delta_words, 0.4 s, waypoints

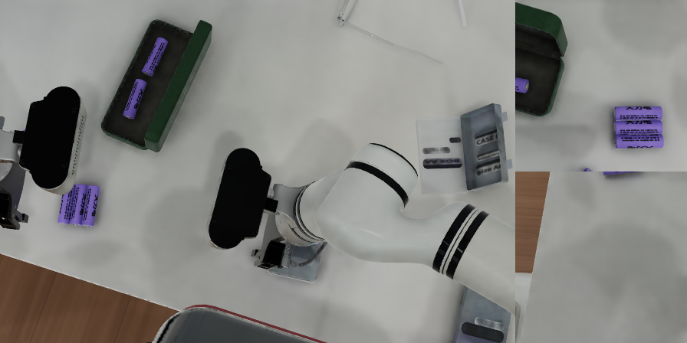R 12 998 164, -25 97 6, 23 0 97, 50. L -268 948 205, 0 100 0, -12 0 -99, 58. Camera 1017, 0 97 23, 100 0 0

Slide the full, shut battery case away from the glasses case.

R right 30 away 5 cw 9 open 1 L right 0 tipaway 0 open 1
